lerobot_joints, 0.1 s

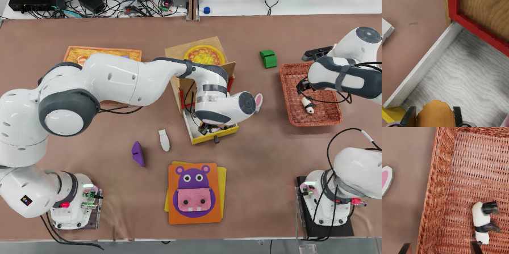R joints -21 -23 31 -159 19 141 -18, 384 -469 182, 6 1 -100, 23 -97 0, 61. L joints -42 42 -37 -92 41 106 -147, 264 -33 107, 18 33 -93, 81 -59 -5, 39. Camera -98 23 1034, 35 0 -94, -1 -100 -1
{"right_j1.pos": -21.2, "right_j2.pos": -23.2, "right_j3.pos": 31.0, "right_j4.pos": -158.6, "right_j5.pos": 18.9, "right_j6.pos": 141.3, "right_j7.pos": -18.2, "right_grip.pos": 72, "left_j1.pos": -41.9, "left_j2.pos": 42.5, "left_j3.pos": -37.3, "left_j4.pos": -92.3, "left_j5.pos": 41.1, "left_j6.pos": 106.2, "left_j7.pos": -146.9, "left_grip.pos": 46}

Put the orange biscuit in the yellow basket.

{"right_j1.pos": -20.5, "right_j2.pos": -30.6, "right_j3.pos": 37.7, "right_j4.pos": -157.0, "right_j5.pos": 15.8, "right_j6.pos": 137.2, "right_j7.pos": -8.0, "right_grip.pos": 73, "left_j1.pos": -35.9, "left_j2.pos": 28.8, "left_j3.pos": -39.0, "left_j4.pos": -106.2, "left_j5.pos": 36.9, "left_j6.pos": 107.9, "left_j7.pos": -144.8, "left_grip.pos": 0}
